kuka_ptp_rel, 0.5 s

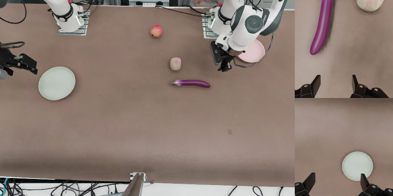R joints 14 6 -6 -86 2 93 4, 587 -430 442, 0 3 -100, 6 -100 -3, 89. L joints -17 -13 4 -156 0 141 64, 364 427 141, -6 -3 -100, -98 -18 6, 64. Camera 875 33 1034, -32 -1 -95, -2 100 0

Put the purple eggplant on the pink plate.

L: PTP_REL {A1 -2.72, A2 8.08, A3 -4.51, A4 7.13, A5 2.58, A6 2.62, A7 -2.37}
L: GRIP(64.4)
